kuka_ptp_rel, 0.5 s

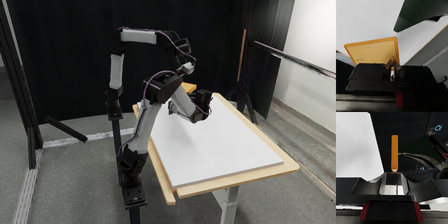R joints 27 115 59 41 -76 -99, 346 36 159, -22 97 -6, 7 8 99, 45. L joints -29 100 98 -68 10 23, 311 118 195, 22 -32 -92, -82 -58 0, 6. Camera -74 -1043 731, 25 83 -49, 96 -29 0

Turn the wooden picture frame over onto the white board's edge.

R: PTP_REL {A1 2.84, A2 1.69, A3 1.94, A4 1.09, A5 2.42, A6 1.11}
R: GRIP(44.2)
L: GRIP(0.0)
